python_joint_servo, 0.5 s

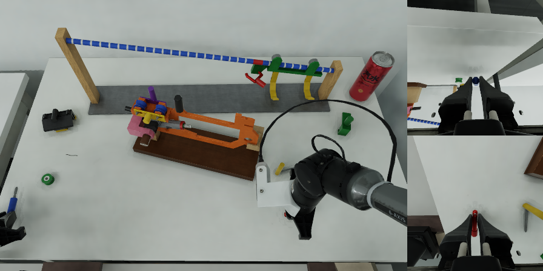R joints 29 88 -38 0 47 -60, 184 -196 35, -3 -5 -100, 100 -3 -3, 10. L joints 83 89 -14 -81 45 -30, 168 445 32, 70 5 -71, -7 100 1, 13. Camera -4 -7 705, 50 2 -87, 1 -100 -1
right.servo_j([0.506, 1.541, -0.660, 0.007, 0.822, -1.055])
right.gripper.move(0.010)
left.servo_j([1.443, 1.552, -0.237, -1.409, 0.779, -0.520])
left.gripper.move(0.013)

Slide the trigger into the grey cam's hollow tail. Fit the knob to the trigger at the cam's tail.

right.servo_j([0.503, 1.521, -0.679, 0.006, 0.839, -1.056])
right.gripper.move(0.000)
left.servo_j([1.448, 1.452, -0.266, -1.279, 0.809, -0.714])
left.gripper.move(0.000)
